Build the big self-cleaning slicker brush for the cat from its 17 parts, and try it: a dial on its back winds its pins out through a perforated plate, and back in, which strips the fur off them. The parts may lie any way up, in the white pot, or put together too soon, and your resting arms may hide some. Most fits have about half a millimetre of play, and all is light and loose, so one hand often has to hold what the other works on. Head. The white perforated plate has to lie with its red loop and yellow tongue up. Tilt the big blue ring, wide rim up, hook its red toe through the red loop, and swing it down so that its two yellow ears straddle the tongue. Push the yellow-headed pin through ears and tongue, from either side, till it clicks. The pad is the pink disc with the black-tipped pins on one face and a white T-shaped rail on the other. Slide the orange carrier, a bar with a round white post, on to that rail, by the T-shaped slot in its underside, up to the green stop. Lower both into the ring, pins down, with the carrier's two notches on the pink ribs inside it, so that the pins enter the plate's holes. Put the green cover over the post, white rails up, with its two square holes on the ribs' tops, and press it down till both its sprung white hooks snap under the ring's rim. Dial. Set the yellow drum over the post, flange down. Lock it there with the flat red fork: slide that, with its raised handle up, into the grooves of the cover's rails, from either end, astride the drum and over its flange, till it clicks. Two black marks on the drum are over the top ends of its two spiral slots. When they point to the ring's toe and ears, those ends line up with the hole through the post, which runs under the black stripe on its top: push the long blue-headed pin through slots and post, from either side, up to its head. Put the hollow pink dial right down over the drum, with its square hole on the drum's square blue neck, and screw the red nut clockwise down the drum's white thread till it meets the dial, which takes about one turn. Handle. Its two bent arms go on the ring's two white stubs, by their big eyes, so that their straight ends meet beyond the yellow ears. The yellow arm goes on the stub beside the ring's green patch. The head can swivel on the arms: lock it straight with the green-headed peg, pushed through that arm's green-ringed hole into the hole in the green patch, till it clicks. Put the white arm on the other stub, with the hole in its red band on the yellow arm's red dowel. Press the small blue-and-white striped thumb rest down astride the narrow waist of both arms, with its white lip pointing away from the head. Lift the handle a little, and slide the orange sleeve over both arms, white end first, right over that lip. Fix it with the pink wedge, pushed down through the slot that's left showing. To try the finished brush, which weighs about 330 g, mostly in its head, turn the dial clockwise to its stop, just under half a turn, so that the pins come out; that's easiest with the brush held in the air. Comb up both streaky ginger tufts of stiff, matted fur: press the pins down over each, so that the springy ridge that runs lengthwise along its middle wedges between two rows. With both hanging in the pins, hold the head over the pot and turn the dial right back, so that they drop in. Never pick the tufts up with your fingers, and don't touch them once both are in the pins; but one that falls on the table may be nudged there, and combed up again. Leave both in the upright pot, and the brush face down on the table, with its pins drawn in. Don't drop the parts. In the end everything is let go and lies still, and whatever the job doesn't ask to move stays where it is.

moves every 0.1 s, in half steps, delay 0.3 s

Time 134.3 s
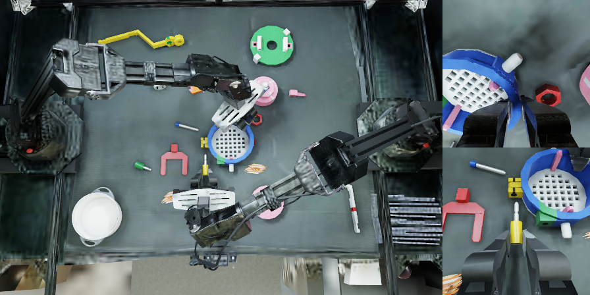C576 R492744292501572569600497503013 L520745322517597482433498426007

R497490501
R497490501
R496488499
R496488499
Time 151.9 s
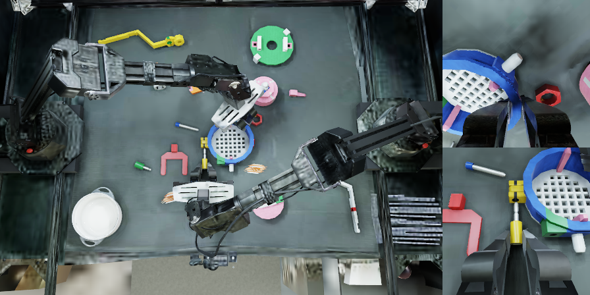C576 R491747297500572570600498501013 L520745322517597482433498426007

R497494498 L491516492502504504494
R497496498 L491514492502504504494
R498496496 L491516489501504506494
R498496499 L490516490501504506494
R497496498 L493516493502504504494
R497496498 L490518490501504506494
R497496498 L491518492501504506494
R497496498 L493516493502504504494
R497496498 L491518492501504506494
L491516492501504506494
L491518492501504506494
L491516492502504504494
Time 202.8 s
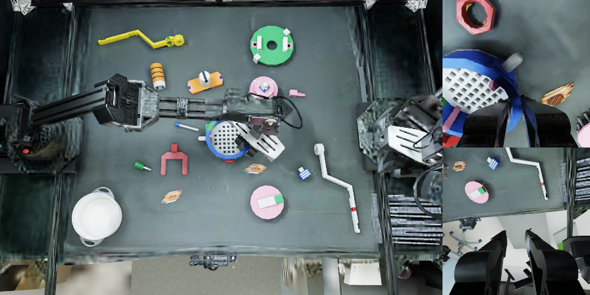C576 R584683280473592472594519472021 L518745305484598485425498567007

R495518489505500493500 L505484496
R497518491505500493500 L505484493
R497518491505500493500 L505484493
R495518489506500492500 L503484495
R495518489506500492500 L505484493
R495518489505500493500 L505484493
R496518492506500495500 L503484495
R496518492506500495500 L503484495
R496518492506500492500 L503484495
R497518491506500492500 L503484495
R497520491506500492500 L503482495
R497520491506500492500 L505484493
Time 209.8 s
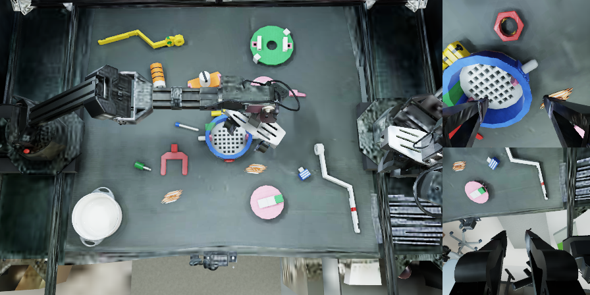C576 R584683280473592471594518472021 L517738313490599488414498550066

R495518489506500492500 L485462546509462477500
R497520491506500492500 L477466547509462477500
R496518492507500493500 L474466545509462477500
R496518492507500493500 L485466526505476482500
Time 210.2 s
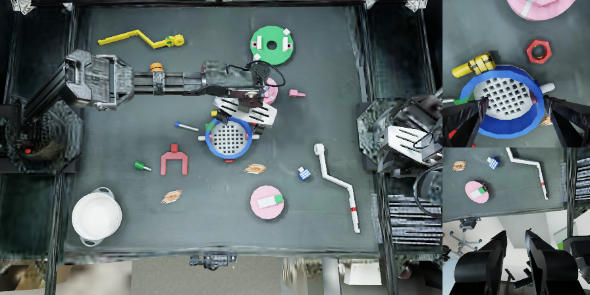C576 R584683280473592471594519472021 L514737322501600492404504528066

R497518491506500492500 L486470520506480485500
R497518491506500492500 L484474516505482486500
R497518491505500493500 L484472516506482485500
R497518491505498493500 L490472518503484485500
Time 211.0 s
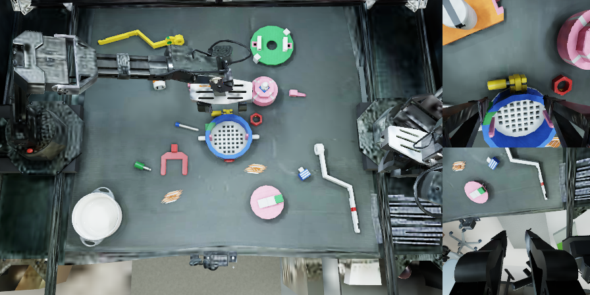C576 R584683280473592471594518472021 L506737332514599499401514501066

R494518491506500495500 L504488501503496492500
R495518489505500493500 L504488501501496491500
R497518491506500492500 L506486502501496491500
R497518491506500492500 L506484502500496493500
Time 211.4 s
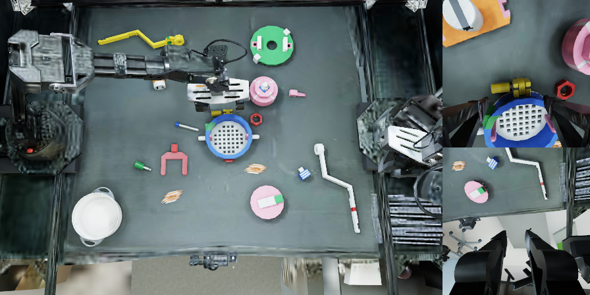C576 R584683280473592471594519472021 L505738332516599500401516499066

R497518491506500492500 L508480498502498494500
R495518489506500492500 L511476495502498494500
R497520491506500492500 L509476494502500494500
R495518489505500493500 L512474494502500494500
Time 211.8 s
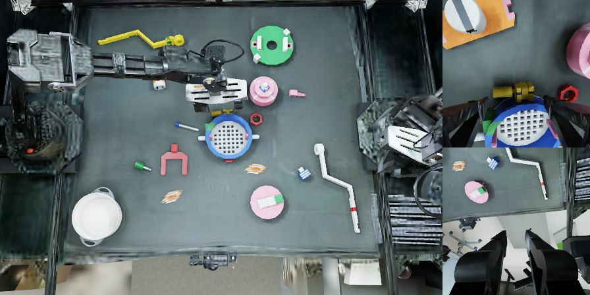C576 R584683280473592471594518472021 L504740333516599500401516497066

R494518491506500495500 L512474494502500494500
R496520492507500493500 L510476492502500494500
R497518491506500492500 L512474494500502493500
R497518491506500492500 L511474495500502493500
R497518491506500492500 L510476492500502493500
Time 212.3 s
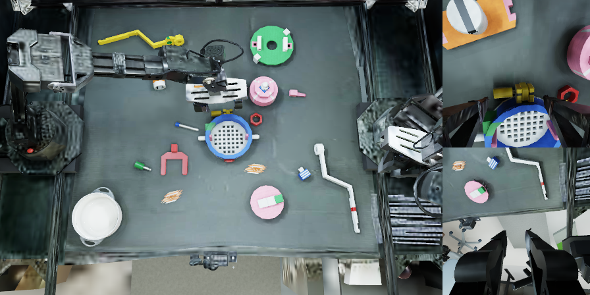C576 R584683280473592471594519472021 L504740333516599501401516496066

R497518491505500493500 L509476494502502494500
R497520491506500492500 L511474495502500494500
R495518489505500493500 L511476495502500494500
R496518492506500495500 L511476495502502494500
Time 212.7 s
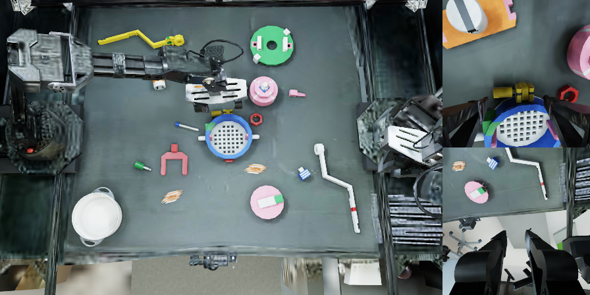C576 R584683280473592471594518472021 L504740333517599500401517496066

R495518489506500495500 L511474495502502494500
R497518491506500492500 L509476494
R498518489506500492500 L511474495502502494500
R497518491506500492500 L512474494502502494500
R497520491506500492500 L511474495502502494500
R495520489506500492500 L512474496502500494500
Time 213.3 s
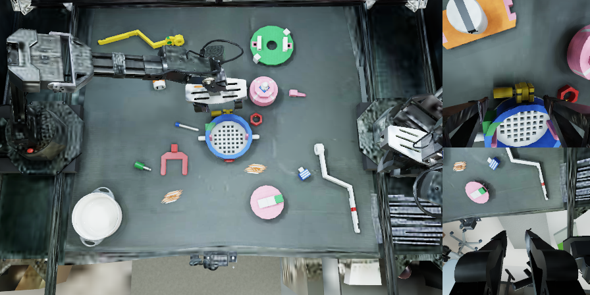C576 R584683280473592471594518472021 L504740333517599501401517496066

R495518489505498493500 L512474494502502494500
R497518491505500493500 L512476494502502494500
R495518489506500495500 L513474495500500493500
R496518492506500495500 L511476495
R497518491506500492500 L512476494502500494500
R498518489506500492500 L512474494502502494500
R497518491506500492500 L511476495502502494500
R497520491506500492500 L512474494502502494500
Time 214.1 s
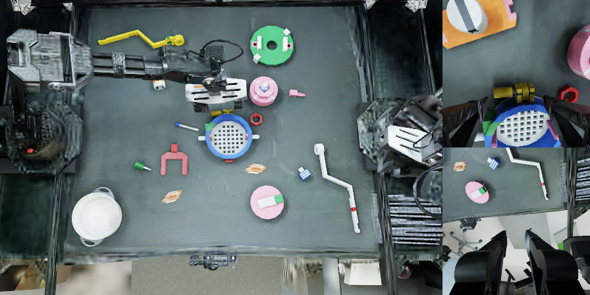C576 R584683280473592471594519472021 L504740333516599500401516496066

R497518491505500493500 L512474496502502494500
R497520491506498492500 L512482494500502493500
R497518491506498492500 L512486494500500493500
R495518489505500493500 L511488495500500493500
R495518489505500493500 L509492494500500493500
R494518491506500495500 L509496494500500493500
R496518492507500493500 L508496496
R496518492507500493500 L508494496
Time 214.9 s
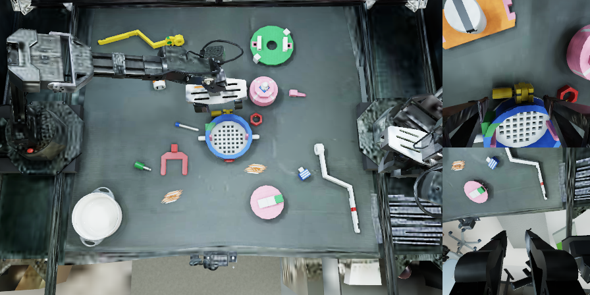C576 R584683280473592471594518472021 L504741333518598500402518496066

R497518491506500492500 L506492495
R495520489506500492500 L506490495
R495518489505500493500 L508488496
R495518489505500493500 L508488496
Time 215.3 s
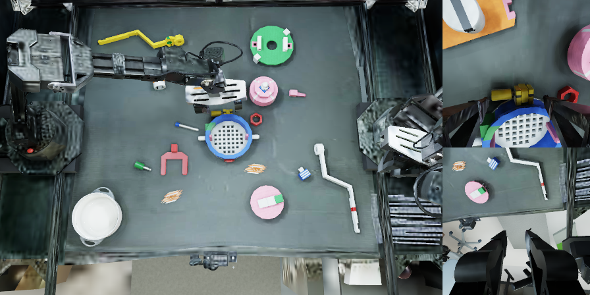C576 R584683280473592471594519472021 L504742333519598501402519496066

R495518489506500492500 L508490496
R495518489505500493500 L506490495
R496518492506500495500 L506490495
R497518491506500492500 L508490496
R497518491506500492500 L508488496
R497520491506500492500 L508488496
R495518489505500493500 L508488496
R495518489505500493500 L508490496
R497518491506500492500 L508488496
R497518491505500493500 L508488496
R497518491506500492500 L506490495
R495518489505500493500 L505490496
R497520491506500492500 L506490495
R496518492507500493500 L505490496
R496520492507500493500 L505490496
R495518489505500493500 L506492499
R497518491505500493500 L504492498
R495518489506500492500 L506492499
R497518491506500492500 L504494498
R497520491506500492500 L504494498
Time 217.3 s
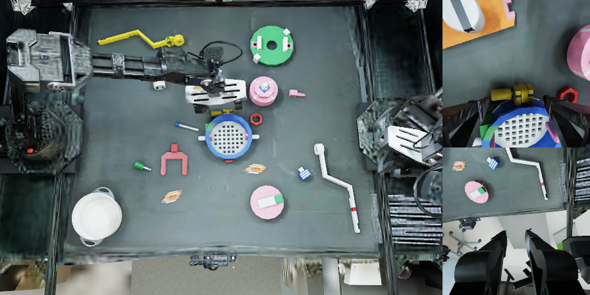C576 R584683280473592471594519472021 L505741333520598501402520496066

R496518492506500495500 L505494496
R496518492506500495500 L502498497
R497518491506500492500 L501502498
R498518489506500492500 L500506500
R497518491505500493500 L496512499499502502500
R497518491505500493500 L495510497
R497518491506500492500 L497508498
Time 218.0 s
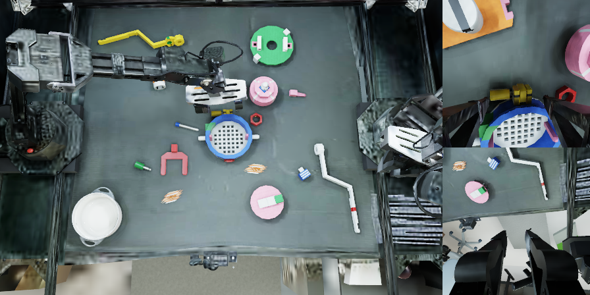C576 R584683280473592471594519472021 L505741333521598501402521496066

R497518491506500492500 L496506499
R495518489506500492500 L498502499
R495518489505500493500
R497518491505500493500 L498504499
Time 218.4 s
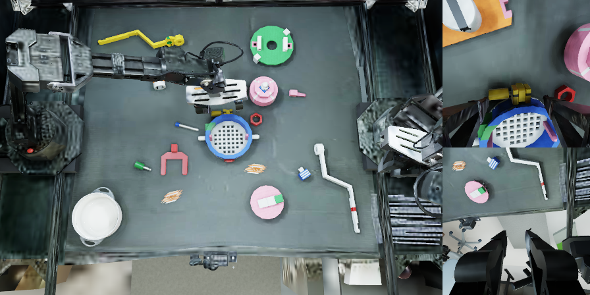C576 R584683280473592471594519472021 L505741333521598500402521496066

R495518489505500493500
R496518492507500493500
R497518491506500492500
R496518492507500493500
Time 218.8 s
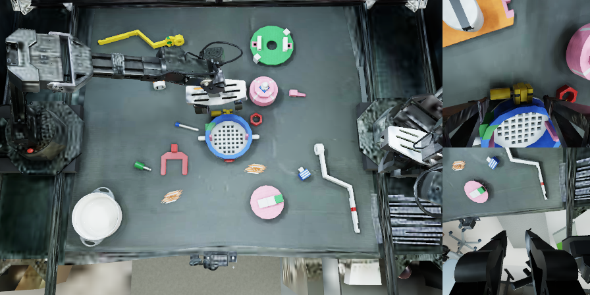C576 R584683280473592471594519472021 L505741333520598500402520496066

R497518491505500493500
R495518489505500493500
R495518489505500493500
R497518491506500492500
R497518491506500492500 L497504501
R495518489506500492500
R497518491505500493500 L497504501
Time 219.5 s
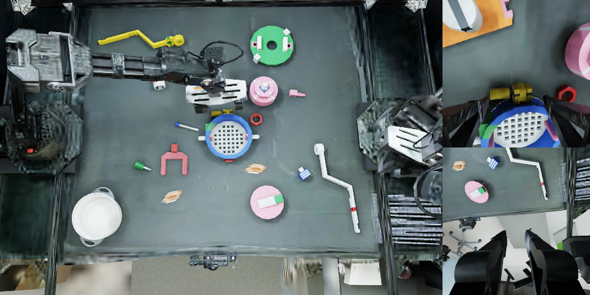C576 R584683280473592471594519472021 L505741333520598500402520496066

R497518491505500493500 L497504501
R495518489505500493500
R495518489505500493500 L498504499
R497518491506500492500
R497520491507500493500 L499504502
R496518492507500493500
R496518492506500492500
R497518491506500492500
R495518489506500492500
R497520491506500492500
R497518491505500493500
R497518491506500495500
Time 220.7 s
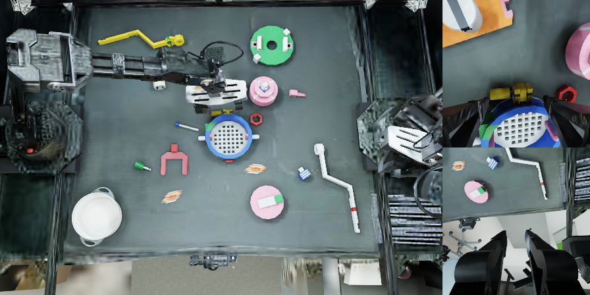C576 R584683280474592471594518472021 L505741333520598500402520496066

R497518491505500493500 L500504500
R495518489505500493500 L497510501
R497518491506500492500 L495512504499498502500
R497518491506500492500 L493514503
R497518491506500492500 L491512503
R497518491505500493500 L493508503
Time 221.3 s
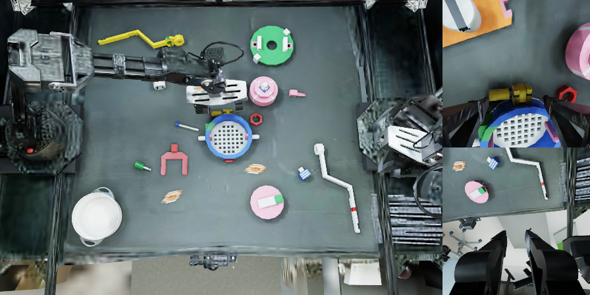C576 R584683280473592471594519472021 L505742333520598500402520496066

R497520491506500492500 L494502501
R495518489505500493500 L496496502
R497518491505500493500 L497494501
R495518489506500495500 L496496502
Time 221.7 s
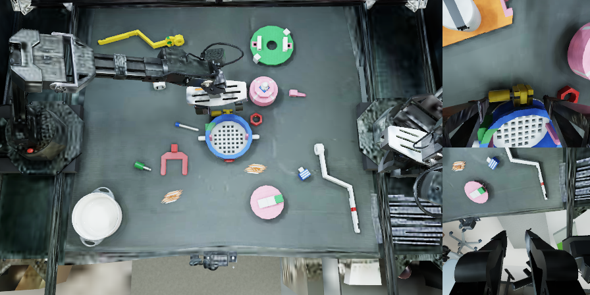C576 R584683280473592471594518472021 L505743333520598500402520496066

R497518491506500492500 L501494503
R497518491506500492500
R497518491506500492500 L501494503
R495518489505500493500 L502494504
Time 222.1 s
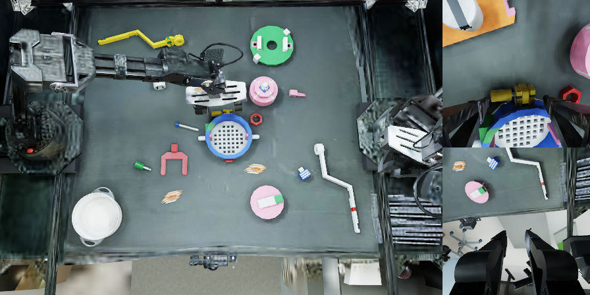C576 R584683280473592471594519471021 L505743333519598500402519496066

R495518489506500495500 L502494504
R497518491507500493500 L501496503
R497518491506498492500 L502494504
R497518491506498492500 L502494501
R497518491506500492500 L501496503
R496520492507500493500 L501496503
R494520491507500493500 L502494501
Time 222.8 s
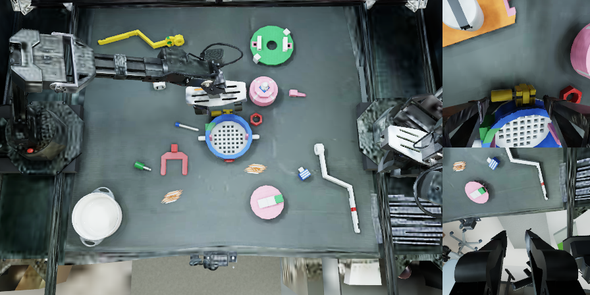C576 R584683280473592471594518472021 L504743333519598500402519496066

R494518491505500493500 L502496501
R497518491506500492500 L502496501
R497518491506500492500 L501496503
R495518489506500492500 L502494501
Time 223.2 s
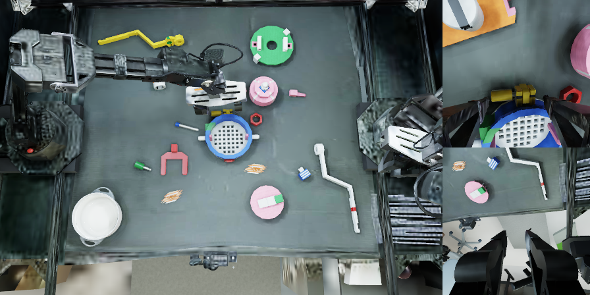C576 R584683280473592471594518472021 L504743333519598500402519496066

R494518491506500495500 L501496503
R495520489506500495500 L502494504
R495518489505500493500 L502494504
R497518491506500492500 L501496503
R498518489506500492500
R497518491506500492500
R497518491505500493500 L501496503
R497520491506500492500 L501496503
R495518489506500492500 L502500501
R495518489506500492500 L499506504
R496520492506500495500 L501512503
R497518491505500493500 L496516502
R497518491505500493500 L494518498
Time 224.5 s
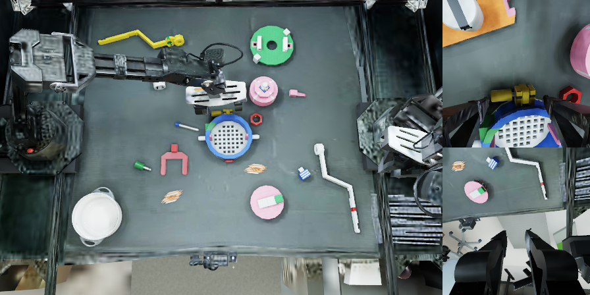C576 R584683280474592471594518472021 L505743333520598500402520496066

R497518491506500492500 L492522502
R495520489506500492500 L488524499
R495518489506500492500 L488524499
R496518492507500493500 L489524498
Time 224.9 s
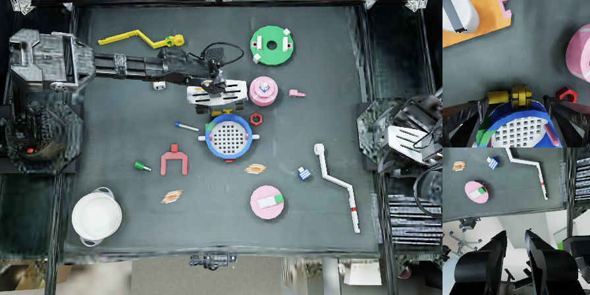C576 R584683280473592471594519472021 L506743333521598500402521496066

R494518491506500495500 L491520496
R497518491505500493500 L492514494
R497518491506500492500 L493510493
R495518489505500493500 L493512493
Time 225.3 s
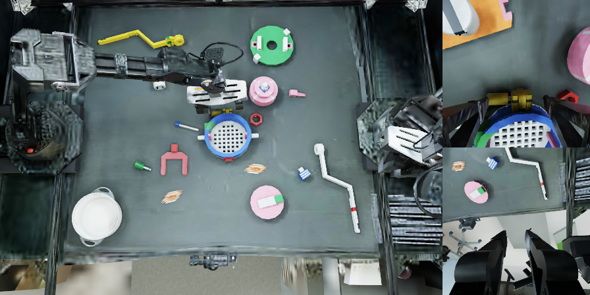C576 R584683280473592472594519472021 L506744334521598500402521495066

R497518491505500493500 L492512494
R497518491506500492500 L493512493
R497518491506500492500 L495512494
R497518491506500492500 L492512494
R495518489506500492500 L495510494
R496518492506500495500 L495512494
R496518492506500495500 L492512494
R497518491505500493500 L492512494
R497518491506500492500 L495512494
R497518491506500492500 L495512494
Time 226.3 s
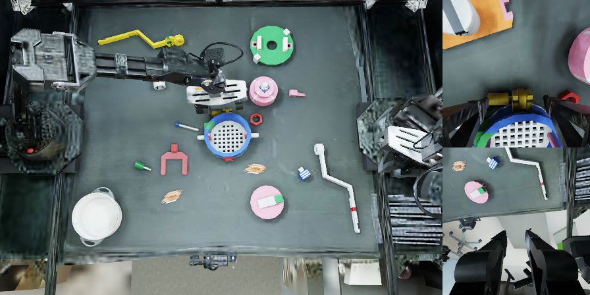C576 R584683280473592472594519472021 L505744334521598500402521495066

R497518491506500492500 L493512495
R498520489506498492500 L495512494
R497518491505500493500 L495512494
R495518489505500493500 L493512495
R494518491506500495500 L495512494
R495518489506500495500 L493510495
R495518489506500492500 L495506497
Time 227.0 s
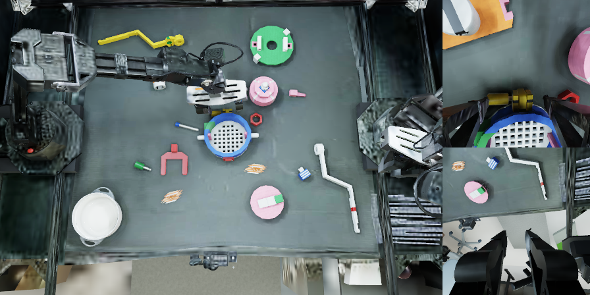C576 R584683280473592471594518472021 L505744334521598500402521495066

R498518489506500492500 L495506497
R498518489506498492500 L495506497
R495518489505498493500 L495506497
R497518491506500492500 L495506497
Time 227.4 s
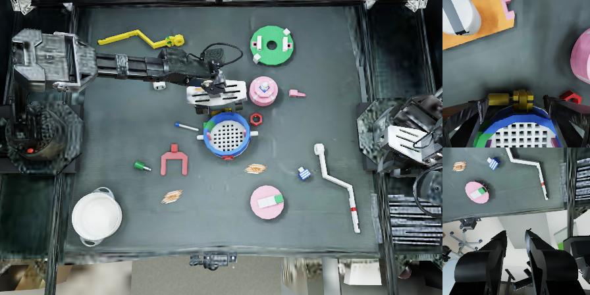C576 R584683280473592471594519471021 L505745334521598500402520495066

R496518492505500493500 L498506496
R497518491505500493500 L495506497
R496518492506500492500 L495506497
R495520489506500492500 L497506498499500502460
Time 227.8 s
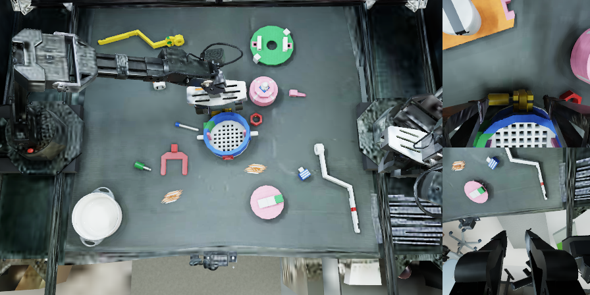C576 R584683280473592471594518472021 L505745334521598500402520495066

R496520492507500493500 L495506497501500503460
R496520492507500493500 L497506498501500503460
R494518491506500495500 L493508495499500504466
R497520491506500492500 L495506497499500502478
R498518489506500492500 L496506495499500502495
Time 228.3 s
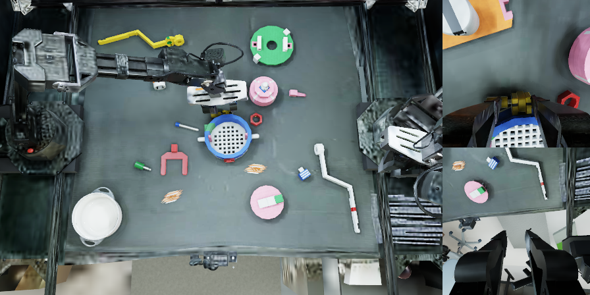C576 R584683280473592471594519472021 L505745334520598500402520495022

R497518491506500492500 L493508495
R497518491506500492500 L492510497
R495520489506500492500 L492510494
R497518491505500493500 L492510494
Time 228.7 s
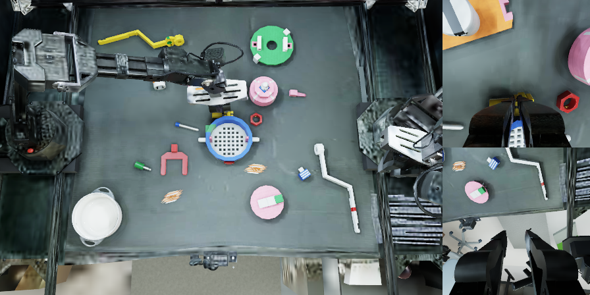C576 R584683280473592471594519472021 L506744334521598500402521495000

R495518489505500493500 L493508495
R495518489505500493500 L492510494
R494518491506500495500 L493508495
R497520491507500493500 L493508495
R496518492506500492500 L493510495
R498518489505500493500 L492510494
R498518489506500492500 L493510495
R497520491506500492500 L493510495
R497518491506500492500 L493510495
R495518489506500492500 L492510494
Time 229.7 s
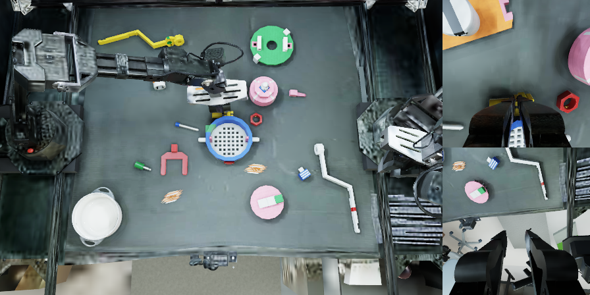C576 R584683280473592471594518472021 L506744334521598500402521495000

R497518491505498493500 L493510495
R497518491505498493500 L492510494
R494518491506500495500 L493508495
R495520489507500493500 L493510495
R495518489506500495500 L492510494
R497520491506500492500 L495508494
R498520489506500492500 L493508495
R497518491506500492500 L493510495
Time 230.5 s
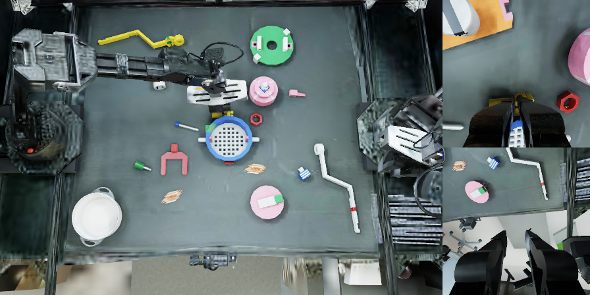C576 R584683280473592472594519472021 L506744334521598500402521495000

R497518491506500492500 L493510495
R495520489506500492500 L493510495
R496518488505500493500 L493510495
R495518489505500493500 L493510495
R495518489506500495500 L492510494
R495520489506500492500 L493510495
R497520491506500492500 L493508495
R497518491506500492500 L492510494
R497518491506500492500 L493510495
R496518492507500493500 L493508495
R495520489507500493500 L492510497499500504540
R495518489505500493500 L493508495501500503540
R497520491506500492500 L493508495499500502540
R497518491506500492500 L495506497499500502537
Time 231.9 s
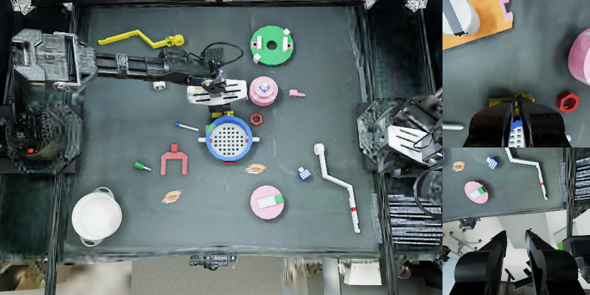C576 R584683280473592472594519472021 L505745334520598500402520495010

R497518491506498492500 L498502496500502500524
R495518489505498493500 L499500497500502500510
R495518489505500493500
R494518491506500495500
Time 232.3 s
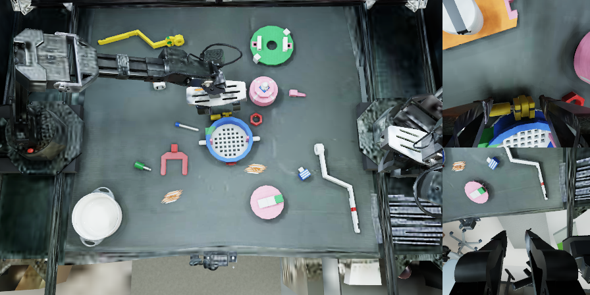C576 R584683280473592471594518472021 L505746334519598500402519494066

R496518492507500493500
R496518492506500492500
R497518491506500492500
R495518489506500492500
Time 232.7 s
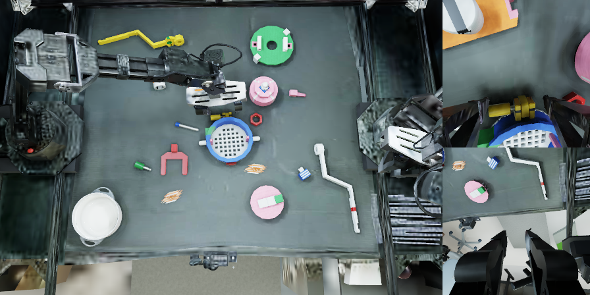C576 R584683280473592471594519472021 L505746334519598500402519494066

R496518492505500493500
R495518489505500493500
R497518491506500492500
R496518492507500493500
R496518492507500493500
R494518491506500495500
R495518489505500493500
R495518489505500493500
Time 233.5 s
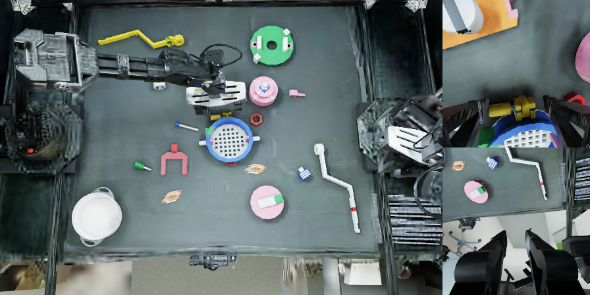C576 R584683280473592471594519472021 L505746334519598500402519495066

R497518491506500492500
R497518491506500492500
R498518489506500492500
R495518489506500492500
R495520489506500492500
R495518489506500492500
R495518489505500493500
R495518489506500495500
R497518491506500495500
R497518491506500492500
R497518491506500492500
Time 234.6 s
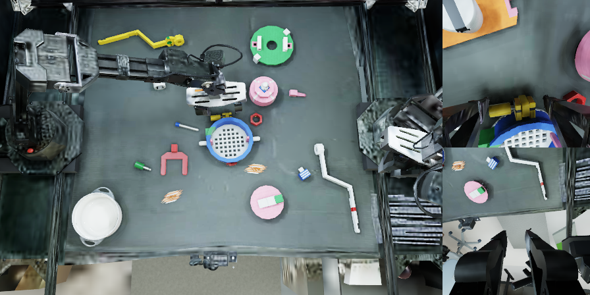C576 R584683280473592471594519472021 L505746333519598500402519495066

R497518491505500493500
R497518491505500493500
R497518491506500492500
R496518492506500492500 L502498501501506498500
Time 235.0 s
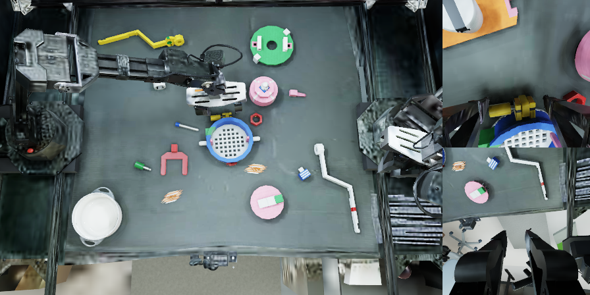C576 R584683280473592471594519472021 L505746333519598500402519495066

R496518492506500492500 L499500502503514499500
R494518491506500495500 L501498503504520498500
R496518492506500495500 L500498500504522498500
R494518491506500495500 L500498500504520498500
R498518489506500492500 L500498500504520498500
R498520489506500492500 L502494501503520495500
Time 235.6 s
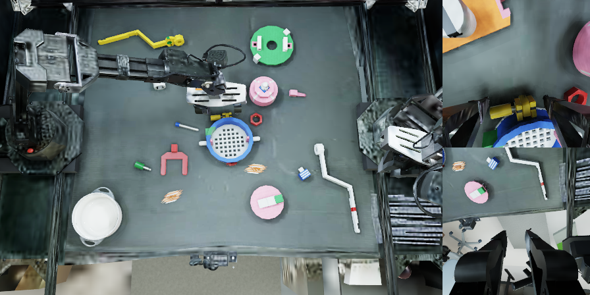C576 R584683280473592472594519472021 L504746333520598499402520507066

R498520489506500492500 L500496500502522497500
R497520491506500492500 L502496501503520495500
R498518489505500493500 L501496503502520497500
R498518489505500493500 L503494502503520495500
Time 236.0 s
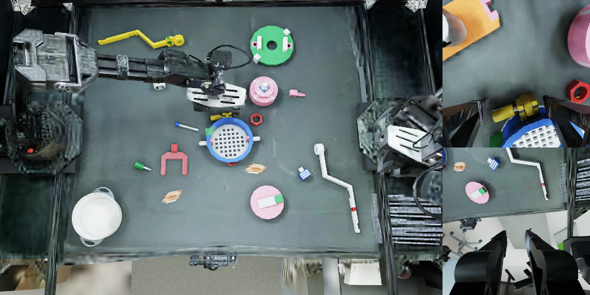C576 R584683280473592472594519472021 L504746333521598499404521520066

R498518489506500492500 L502496504504520498500
R498520489506498492500 L502496504504520498500
R498520489506498492500 L502496504503520495500
R497518491505500493500 L501498503502520497500
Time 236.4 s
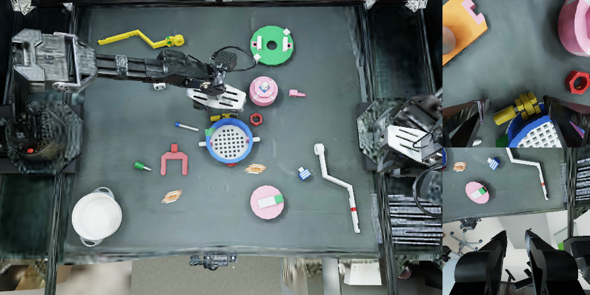C576 R584683280473592472594519471021 L504746333522598498408521533066

R497518491505500493500 L499496504502518497500
R495518489506500492500 L501494506502518497500
R497518491506500492500 L500496507503520495500
R497520491507498493500 L501498506503520495500
